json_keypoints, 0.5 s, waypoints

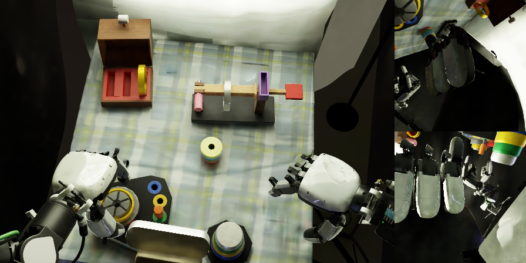R 319 -204 61, -39 65 -65, -70 -67 -25, 79, tips 40 125 69, 42 19 77, 27 75 4, 41 71 -10, 53 70 -27. L 293 114 104, 1 -53 -85, 100 0 2, 71, tips 15 -120 84, 15 -24 86, 19 -74 17, 37 -73 8, 51 -74 -6. Camera 11 -50 1016, 43 4 -90, 8 -100 0
{"right": {"points": [365.8, -282.6, 139.2, 353.6, -171.1, 73.9, 284.4, -237.2, 48.9], "thumb": [40.1, 124.7, 69.2], "index": [41.7, 18.9, 77.3], "middle": [26.8, 74.7, 4.2], "ring": [41.4, 71.2, -10.3], "little": [52.7, 69.5, -26.8]}, "left": {"points": [291.6, 177.3, 205.8, 338.8, 114.1, 104.5, 247.8, 114.1, 103.1], "thumb": [14.7, -120.4, 83.6], "index": [15.4, -23.8, 86.1], "middle": [19.2, -73.6, 17.3], "ring": [36.8, -73.4, 8.1], "little": [51.2, -74.5, -6.1]}}

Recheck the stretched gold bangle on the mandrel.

{"right": {"points": [365.9, -282.6, 139.4, 353.2, -171.4, 74.0, 285.0, -236.5, 49.3], "index": [41.6, 18.6, 77.4]}, "left": {"points": [295.3, 196.7, 181.0, 352.8, 136.7, 81.8, 256.4, 123.9, 81.3], "thumb": [14.8, -120.0, 83.6], "index": [15.5, -23.9, 86.1]}}
